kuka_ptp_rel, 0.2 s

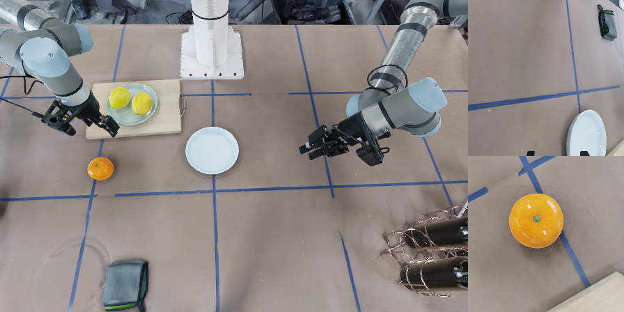R joints 40 -81 111 -83 116 87, 412 -355 101, 0 0 -100, -46 -89 0, 87. L joints -54 -114 -75 -170 -138 -82, 551 267 169, 8 -67 -73, -9 -74 67, 46. Camera 853 4 825, -42 7 -91, 6 100 5

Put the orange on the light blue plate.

R: PTP_REL {A1 2.20, A2 2.55, A3 -3.77, A4 0.09, A5 1.21, A6 -1.04}
R: GRIP(87.5)
L: GRIP(45.8)
